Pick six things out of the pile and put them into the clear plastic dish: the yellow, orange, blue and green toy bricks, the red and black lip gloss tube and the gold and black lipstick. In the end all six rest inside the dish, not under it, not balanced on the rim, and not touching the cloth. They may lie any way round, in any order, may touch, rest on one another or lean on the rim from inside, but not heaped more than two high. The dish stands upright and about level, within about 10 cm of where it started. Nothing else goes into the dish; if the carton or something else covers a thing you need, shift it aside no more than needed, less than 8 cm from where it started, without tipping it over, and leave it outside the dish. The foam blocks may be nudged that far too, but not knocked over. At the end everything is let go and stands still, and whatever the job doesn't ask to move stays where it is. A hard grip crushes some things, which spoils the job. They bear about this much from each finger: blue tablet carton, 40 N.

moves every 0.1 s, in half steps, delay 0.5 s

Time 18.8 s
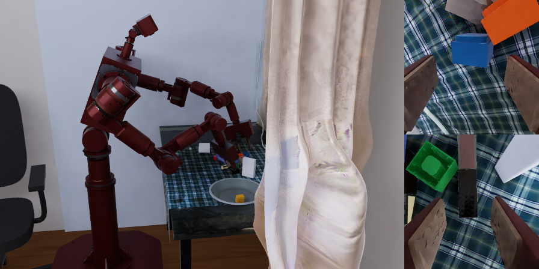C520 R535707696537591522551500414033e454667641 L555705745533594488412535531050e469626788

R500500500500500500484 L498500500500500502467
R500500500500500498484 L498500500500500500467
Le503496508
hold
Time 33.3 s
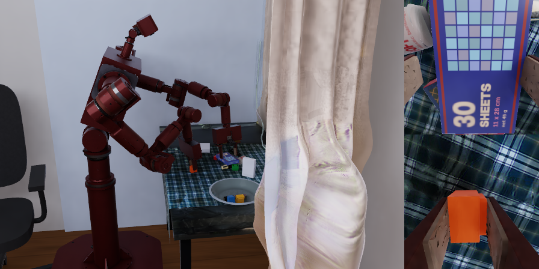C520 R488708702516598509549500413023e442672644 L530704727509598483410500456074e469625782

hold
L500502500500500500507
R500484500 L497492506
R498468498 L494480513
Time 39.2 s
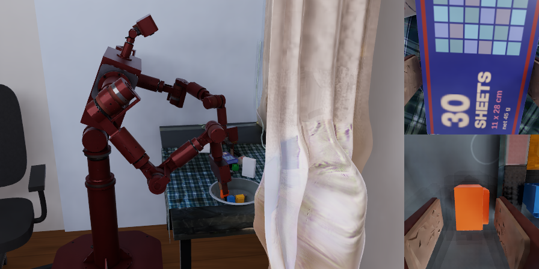C520 R520706639518598504526500404038e453675612 L527708732510598484412502453074e470627792

hold
hold
hold
R499484504 L497490510
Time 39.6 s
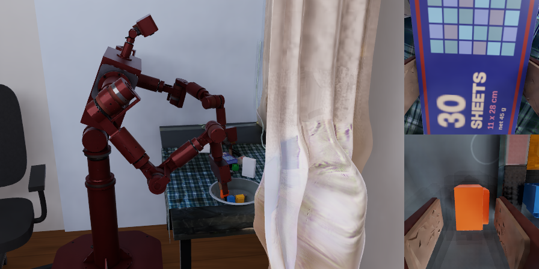C520 R520706639518598504526500404038e453675612 L526707731510598484412501453066e469627792

R501468508 L491480519
R512464544501498496500 L485488538
R520466577503496494500 L477498552
R525472606505490491500 L485508536
R526480624506488487500 L494514517
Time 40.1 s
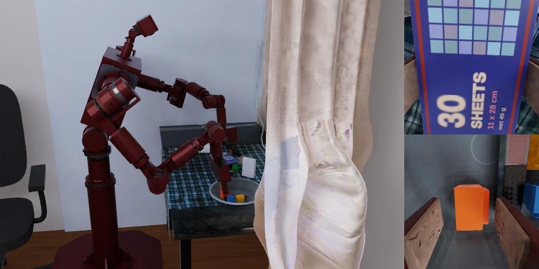C520 R520706639517598504526500404038e454675613 L525707731509598484412501453066e469627794

R515482633506486485500e489484581 L497510506500500500514
R505480634506484483500e482486578 L498504500500500500509
R494480636506484485500
R487482633506484485500
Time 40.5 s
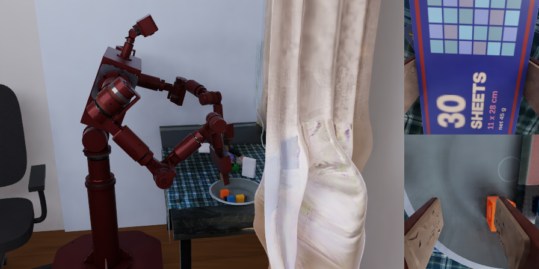C520 R523698653521597507530501405038e457672622 L522706740509598484412500453066e469627803

R480484622506486487500
R475488614506488489500
R487510585503494492500
R503532555
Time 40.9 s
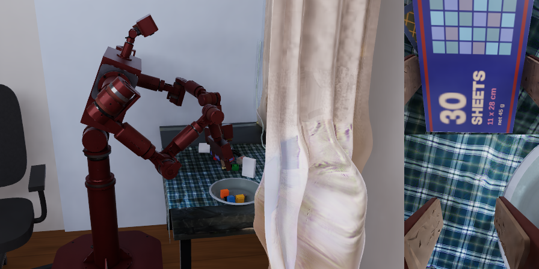C520 R525694682531594514540500408038e455668637 L521707740509598484412500453074e469628805

R509534527
R509526511
R505512505e509500491
Re509500493
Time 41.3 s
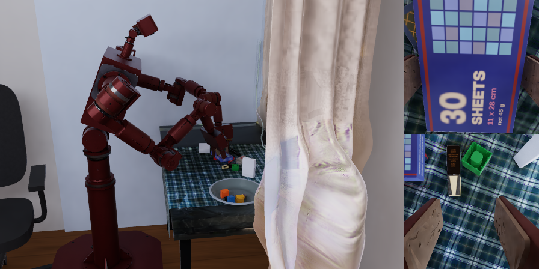C520 R521693704537591520548500412038e452666646 L521707740509598484412500453074e469628805

hold
hold
hold
R506518499 L498484504
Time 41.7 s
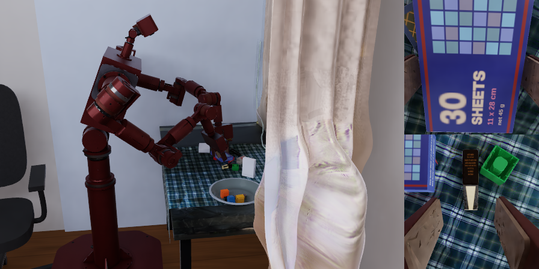C520 R523699710538590520548500412038e451665648 L521707740509598484412500453074e469628805

R512534498 L497470506
R516542502 L483458526500496502500
R517546508 L470448548500490502500
R513534508 L454460579502480502500
R509522505 L437474597504470502500
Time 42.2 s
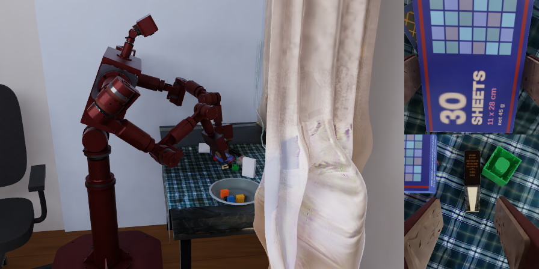C520 R523699710538590520548499412038e452665648 L521707740509598484412500453074e469628806

R506514503500502502463 L432480608503462504500
R502504500500502502463 L432482608503460506500e446524594
R502500502500500500482 L432480608503458506500e440526587
R500500500500500500482 L430480608503456506500
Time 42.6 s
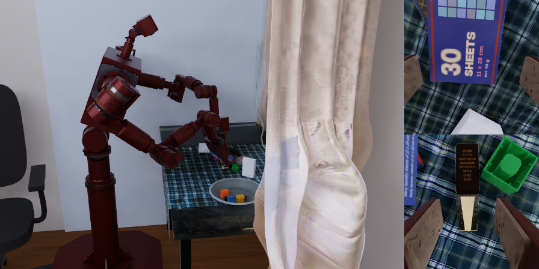C520 R526708711538590520548499412038e452666647 L515698748508598484415499448074e467626816

R500500500500500500482 L432482608505462505500
L434482604503466504500
L445486584501474504500
L455488569502482502500e442514543
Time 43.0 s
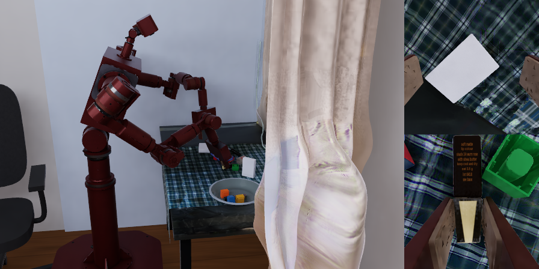C520 R528711711538591520547500412019e453665647 L501692770509599489434497425074e458628838

L470492547502488502500e458518525
L481498526502494502500
L491498511
L498500504
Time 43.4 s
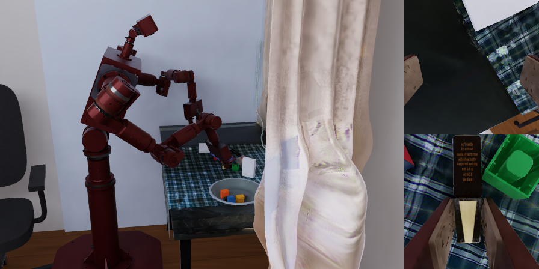C520 R528711711538591520547500412019e453665647 L487688792508600494457498410074e444629854

hold
hold
R494486497
R487470492
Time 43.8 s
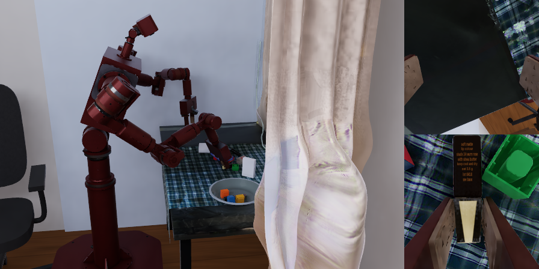C520 R528711711538591520547500412019e453665647 L481687800506600495464498407074e436631860

R479448487
R472428482
R479432463
R487446442500502500490
R506466410500508500490
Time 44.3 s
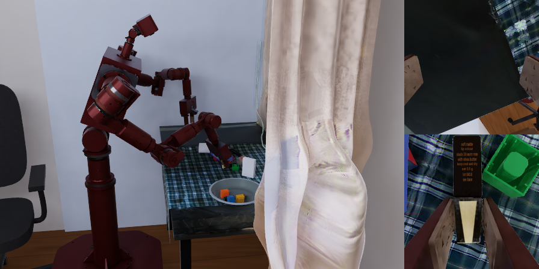C520 R527707711538590520547500412019e453665647 L480687801506600495464498407074e436631860

R519484385500512500490
R523492372500516500490
R525494368500516500490
R525498368500516500490
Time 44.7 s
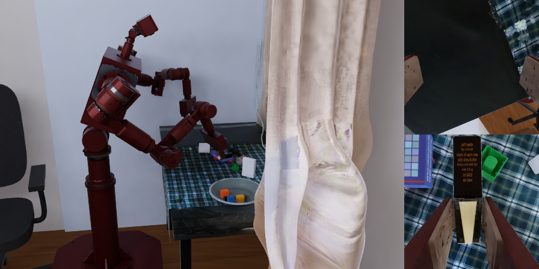C520 R522693703538590520547499412019e453667644 L480687801506600495464498407074e436631860

R525502370500516500490
R524508378500514500490
R520516390500512500490
R514544421500508500490
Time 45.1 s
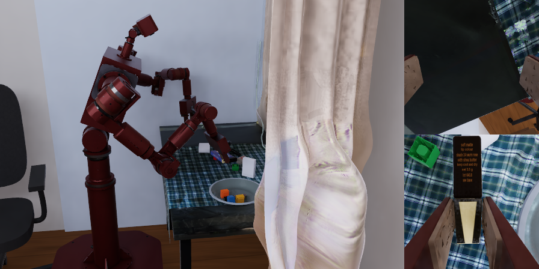C520 R526690680540590516539500408019e454670634 L480687801506600495464498407074e436631860

R508568451
R503568476e459518489
R501558494e466514502
R498540500
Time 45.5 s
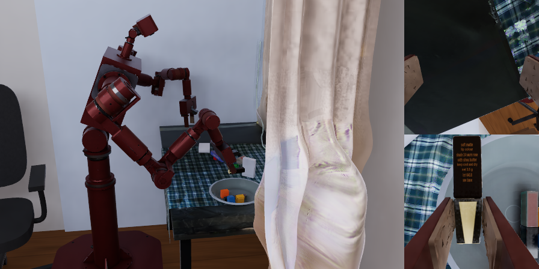C520 R531691653541590512528500404019e454674620 L480687801506600495464498407074e436631860

R498526500
R500514500500500500514
R500506500500500500513
hold
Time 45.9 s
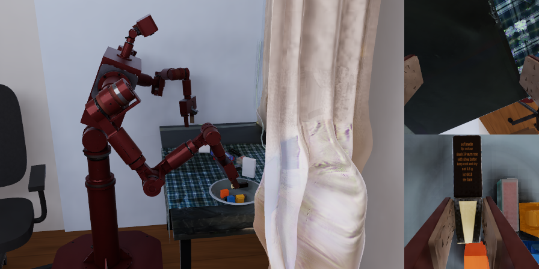C520 R533705643542590511526500403019e447678613 L480687801506600495464498407074e436631860

hold
hold
hold
R496482501
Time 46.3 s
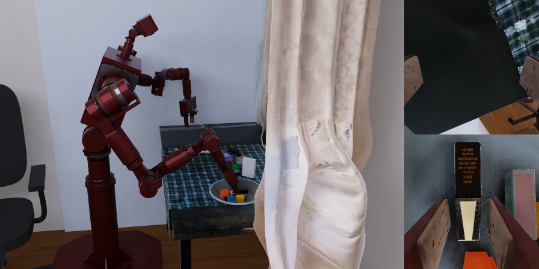C520 R533708643542590512526500403033e445679613 L480687801506600495464498407074e436631860

R492466503
R491460535502504498500
R492456565502508496500
R495472600503514492519
R502488625505520491519
R500492637507520489500
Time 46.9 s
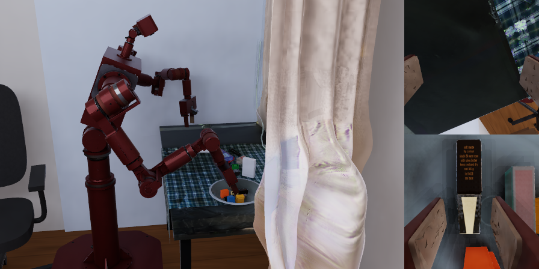C520 R532707643541590511526500403033e445678614 L480687801506600495464498407074e436631860

R498492639508524487500
R499492635506522489500
R499492633506520489500e507466571
R500492611505516491500e517468553
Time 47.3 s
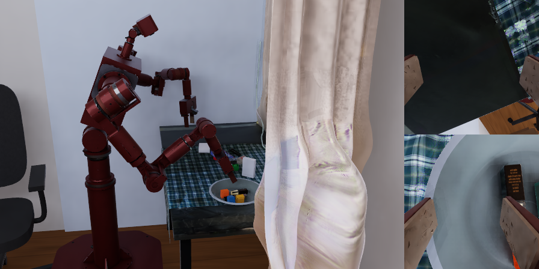C520 R531700663547588509514502401051e445676628 L480687801506600495464498407074e436631860

R500492591503508494500
R500496561502506496500
R501496536
R500496518
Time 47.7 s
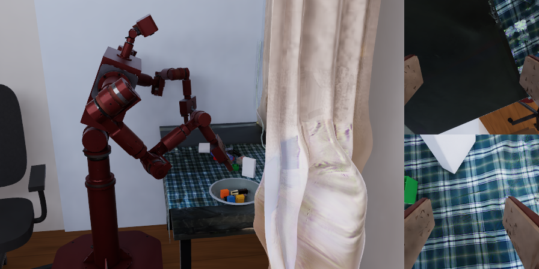C520 R530699693555583504496508400051e443670645 L480687801506600495464498407074e436631860

Re511498495
Re511502493
hold
hold
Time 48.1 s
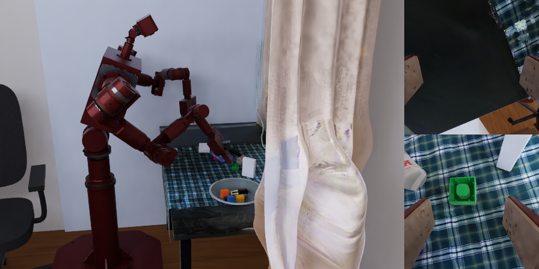C520 R530698706558582503491509401051e445665653 L480687801506600495464498407074e436631860

hold
R508512499
R518520498500504500500
R524530499
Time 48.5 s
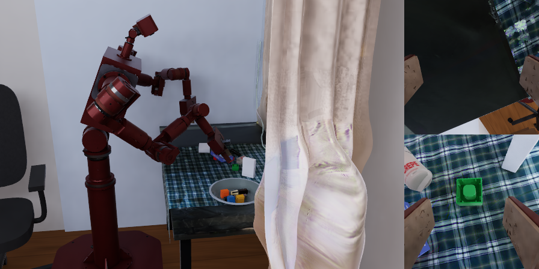C520 R531698707558581503492509401051e446664654 L480687801506600495464498407074e436631860

R528534502
R526534501
R524530501
R516522500
R510516499
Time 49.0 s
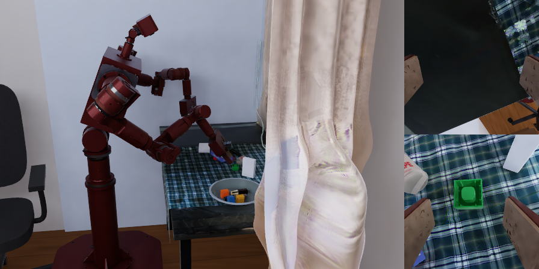C520 R533701707558581502490509401051e448664653 L480687801506600495464498407074e436631860

R508508499500500500460e513498494
R504504499500500500460e511500493
R502502498498500500470
R500500500500500500470
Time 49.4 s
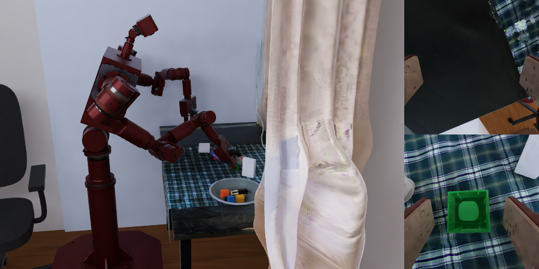C520 R538708708558581501490509401051e450663653 L480687801506600495464498407074e436631860

R500498500500500500470
hold
R492486501
R482474500
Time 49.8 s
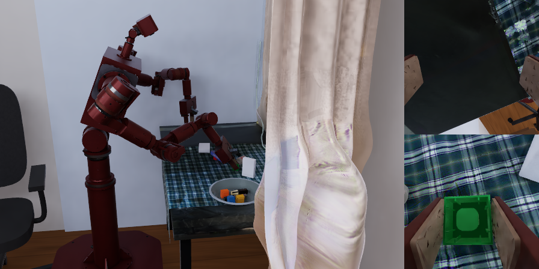C520 R540709707559581502490509401031e452663652 L480687801506600495464498407074e436631860

R468454496
R455438492
R464452465500498500490
R476470436
R492488402500496500490
